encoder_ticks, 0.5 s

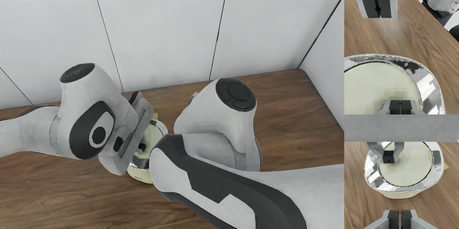R joints 17 -18 11 -156 31 152 -13, 386 -51 193, 17 30 -94, 86 -50 0, 2. L joints 73 25 -94 -141 7 136 138, 416 39 158, -17 -30 -94, -87 50 0, 0. Camera 134 3 752, 53 -9 -84, -18 -98 0
2238,1841,2170,271,2400,3774,1896,2,2877,2336,981,448,2132,3593,3614,0

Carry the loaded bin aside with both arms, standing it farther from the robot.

2237,1841,2170,271,2400,3774,1896,0,2928,2348,980,528,2145,3493,3660,0
